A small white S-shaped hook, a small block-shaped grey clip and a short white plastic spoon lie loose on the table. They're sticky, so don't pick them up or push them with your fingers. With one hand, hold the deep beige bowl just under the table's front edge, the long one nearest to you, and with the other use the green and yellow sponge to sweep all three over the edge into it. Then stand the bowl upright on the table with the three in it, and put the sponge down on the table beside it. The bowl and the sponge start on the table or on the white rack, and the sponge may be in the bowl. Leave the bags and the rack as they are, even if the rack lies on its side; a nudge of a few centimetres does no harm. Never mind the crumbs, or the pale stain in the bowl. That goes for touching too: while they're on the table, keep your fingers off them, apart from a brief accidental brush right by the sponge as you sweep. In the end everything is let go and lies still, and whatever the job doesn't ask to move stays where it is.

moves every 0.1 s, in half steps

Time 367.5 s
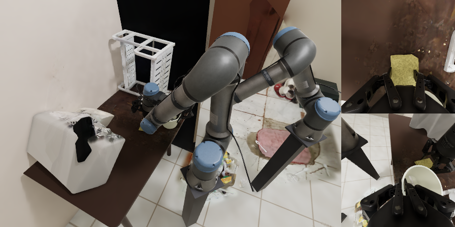C547 R510710430453581465421479557009 L466724430485599504526500596061

R493512504 L500518500
R497512502 L500518500
R496508500 L502514499
R497504499 L502506499
L502504499
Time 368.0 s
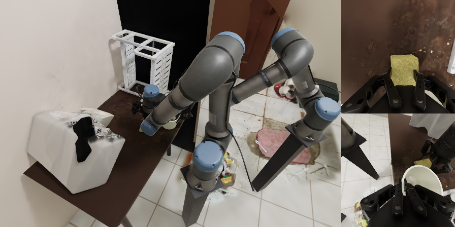C547 R510713431453581465421479557009 L466727430485599504526500596061

R500500500500500500528 L502500499499500498520
R500500500500500500528 L502500499499500498520
R500500500500500500528 L500500500500500500520
R500498500500500500516 L498498501501500502515
R505488504 L500488500
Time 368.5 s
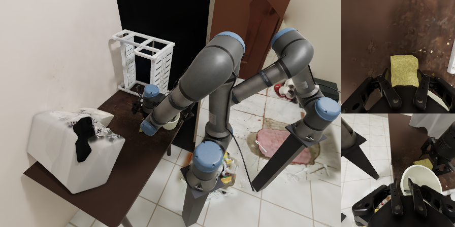C547 R510712431453581465421479557037 L466726429485599504526500596081

R512480507 L502478499
R516470511 L498468501
R518470513 L498468501
R516470514 L498466501
R515472512 L500468500
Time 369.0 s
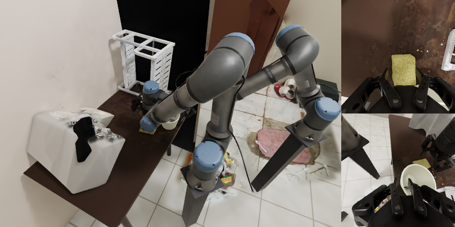C547 R513707433453581465421479557037 L466720429485599504526500596081

R515472512500500500540 L498468501500500500506
R516470511500500500540 L498470501500500500506
R518470513500500500540 L498468501500500500506
R516470511500500500537 L498468501
R513478509500500500525 L498476501
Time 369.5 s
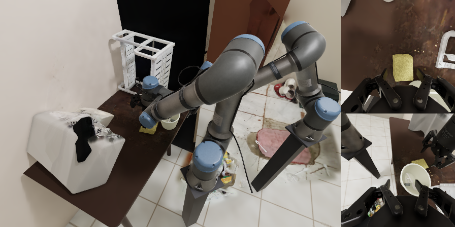C547 R516701436453581465421479557082 L466713429485599504526500596087

R508486505500500500512 L498486501
R504494502 L500496500
R501496502
hold
hold
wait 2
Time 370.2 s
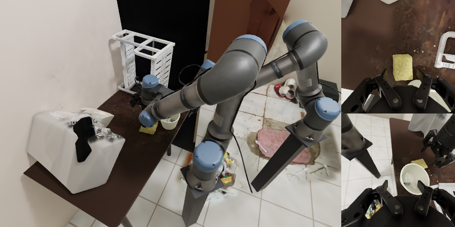C547 R517700436453581465421479557088 L466712429485599504526500596087

hold
hold
hold
hold
hold
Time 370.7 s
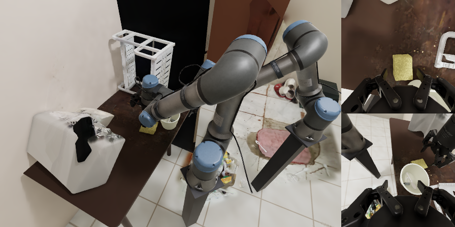C547 R517700436453581465421479557088 L466712429485599504526500596087

hold
hold
hold
hold
hold
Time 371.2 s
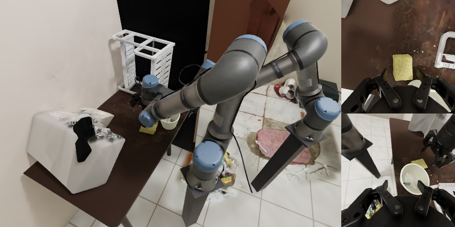C547 R517700436453581465421479557088 L466712429485599504526500596087

done
